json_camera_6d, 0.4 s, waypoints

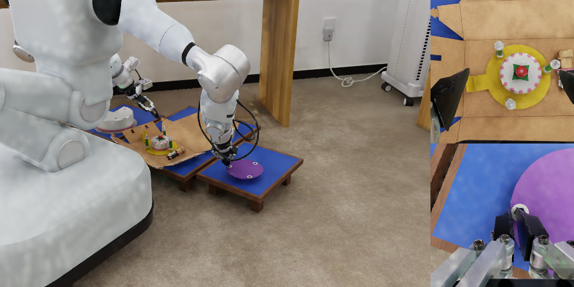R 45 79 1631, 14 55 82, 96 14 -25, 6. L -252 -117 1763, 44 56 70, 63 36 -69, 89. Camera 959, 0 -89 -46
{"right": {"position": [0.045, 0.079, 1.631], "rotation": [0.254, -0.823, 0.508, 0.958, 0.140, -0.252], "gripper": 0.006}, "left": {"position": [-0.252, -0.117, 1.763], "rotation": [0.637, -0.745, 0.199, 0.633, 0.357, -0.687], "gripper": 0.089}}

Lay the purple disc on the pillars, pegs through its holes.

{"right": {"position": [0.031, 0.050, 1.630], "rotation": [0.055, -0.836, 0.546, 0.998, 0.033, -0.051], "gripper": 0.000}, "left": {"position": [-0.253, -0.117, 1.764], "rotation": [0.637, -0.744, 0.200, 0.634, 0.359, -0.685], "gripper": 0.090}}
